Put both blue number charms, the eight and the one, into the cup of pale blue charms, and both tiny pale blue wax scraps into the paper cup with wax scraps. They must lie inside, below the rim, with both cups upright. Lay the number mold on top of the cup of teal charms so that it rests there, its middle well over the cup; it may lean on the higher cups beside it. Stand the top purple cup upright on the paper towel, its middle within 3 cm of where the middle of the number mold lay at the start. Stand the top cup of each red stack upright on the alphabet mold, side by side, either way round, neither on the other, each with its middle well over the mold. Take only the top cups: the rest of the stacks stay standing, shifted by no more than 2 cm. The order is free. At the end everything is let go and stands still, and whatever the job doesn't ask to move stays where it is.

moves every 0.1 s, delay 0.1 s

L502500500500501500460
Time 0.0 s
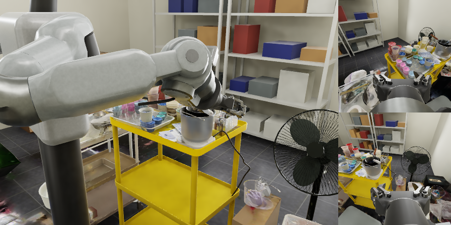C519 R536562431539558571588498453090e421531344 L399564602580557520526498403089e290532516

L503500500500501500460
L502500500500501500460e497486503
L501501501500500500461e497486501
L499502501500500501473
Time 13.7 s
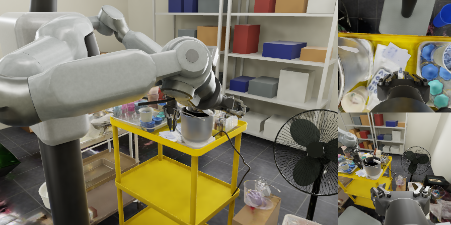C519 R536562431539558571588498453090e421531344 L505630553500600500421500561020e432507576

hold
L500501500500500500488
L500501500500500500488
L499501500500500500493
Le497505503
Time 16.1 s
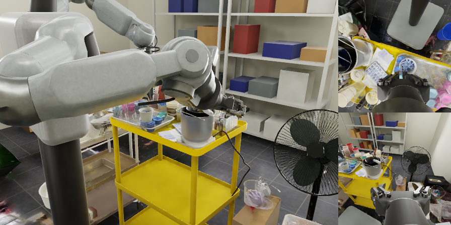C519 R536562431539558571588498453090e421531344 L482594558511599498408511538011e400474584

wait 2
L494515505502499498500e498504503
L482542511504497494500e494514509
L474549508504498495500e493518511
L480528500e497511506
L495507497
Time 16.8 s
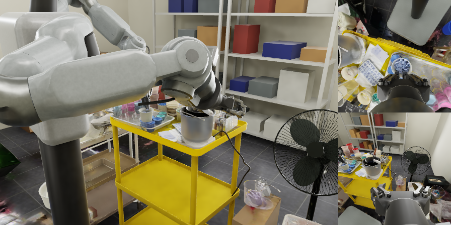C519 R536562431539558571588498453090e421531344 L475607561516599502408514537011e399477586

hold
hold
hold
L501500500500500499512
L501499500500500499512
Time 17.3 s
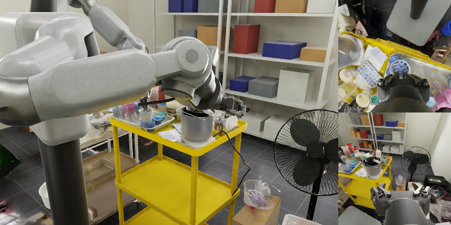C519 R536562431539558571588498453090e421531344 L475607561517599502408515537014e400477586

L506489494500493504508
L512479488499486507500
L521472486500485507490
L520472489500484507490
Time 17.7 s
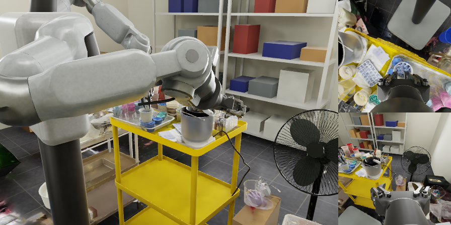C519 R536562431539558571588498453090e421531344 L478601557507600503402506521019e405476583

L515482494500491503493
L508493501
L500499502
hold
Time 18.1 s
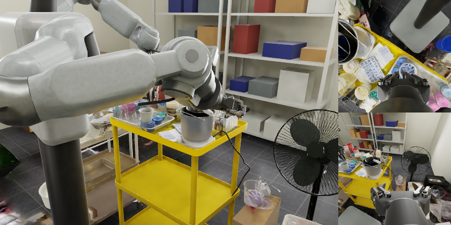C519 R536562431539558571588498453090e421531344 L482597555504600503401503513012e412477580

hold
L505506497499497500500e506505500
L517522486495492500500e520520500
L530543470491486500500e535540500
L535557461489482501500e542556497
L533561456488481502500e540561494
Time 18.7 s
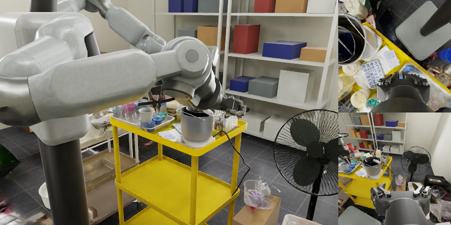C519 R536562431539558571588498453090e421531344 L491611544504600493400503495013e420487580

L526554461490483502500e531555492
L516535474494489501500e518537493
L507514490497495501500e507516497
L503502498
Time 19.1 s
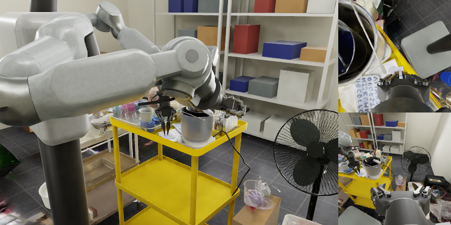C519 R536562431539558571588498453090e421531344 L498627533503599484402499478013e430503577

hold
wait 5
L499502499
L499503498
L499504498
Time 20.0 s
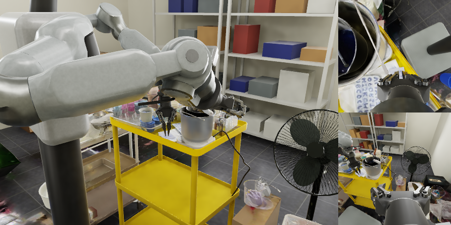C519 R536562431539558571588498453090e421531344 L498627533503599484403499477012e430504577

L499504499
L499504500
L500504501
L500504501
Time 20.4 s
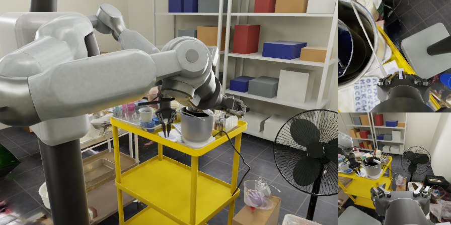C519 R536562431539558571588498453090e421531344 L498628532503599483403499477012e431505577

L500504501
L500505501
L500500500
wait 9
L500501501500500500493
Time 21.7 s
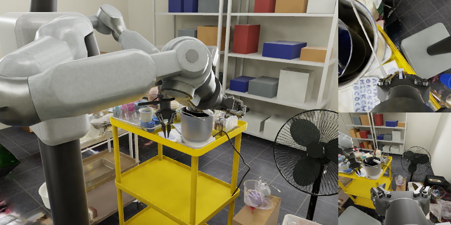C519 R536562431539558571588498453090e421531344 L498629532503599483403499477012e431506577

L500502501500500500493
L499502501
hold
hold
